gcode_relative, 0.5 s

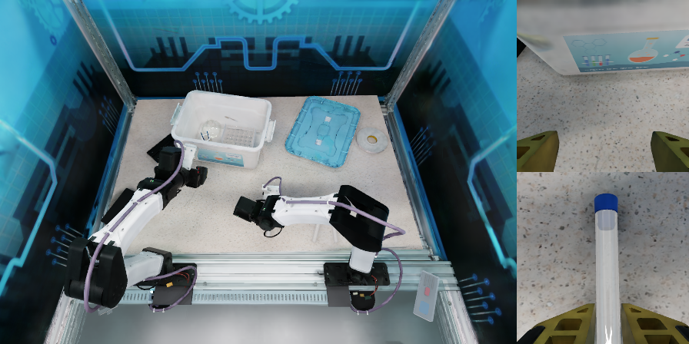R 200 -35 31, 47 -8 -88, -9 -99 4, 14. L 320 227 132, 68 -16 -71, -23 -97 0, 58. Camera -165 2 959, 50 0 -87, 0 -100 0

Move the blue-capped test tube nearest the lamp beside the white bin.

T1 G91 G1 X1.3 Y2.6 Z3.3 A0.6 B-0.3 C-0.3 S7.5
T2 G91 G1 X0.0 Y0.0 Z0.0 A0.0 B0.0 C0.0 S57.8
